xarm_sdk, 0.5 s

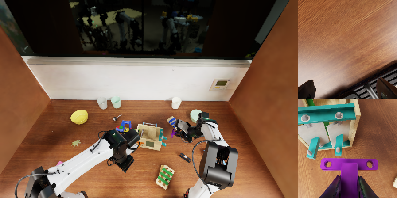R 357 -235 136, 27 64 -72, 94 -33 6, 16. L 173 78 163, -2 1 -100, -57 -82 1, 64. Camera -57 -32 886, 69 -3 -73, -1 -100 3
right.set_servo_cartesian([357.2, -234.5, 136.2, 175.0, -43.9, 73.9])
right.set_gripper_position(143)
left.set_servo_cartesian([173.2, 78.2, 163.0, 179.6, 1.1, -34.6])
left.set_gripper_position(579)

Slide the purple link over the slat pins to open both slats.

right.set_servo_cartesian([341.7, -197.0, 155.3, 172.7, -44.5, 84.2])
right.set_gripper_position(96)
left.set_gripper_position(581)
